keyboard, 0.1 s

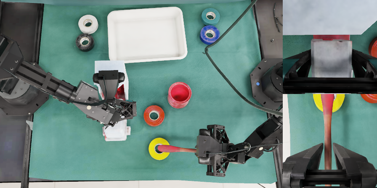R 177 917 73, -52 85 6, 8 -2 100, 13. L -98 909 212, -1 95 31, 100 0 3, 65. Camera 996, -1 96 28, 100 1 0

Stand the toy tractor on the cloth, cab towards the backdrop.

R> x13 L> f4 x42
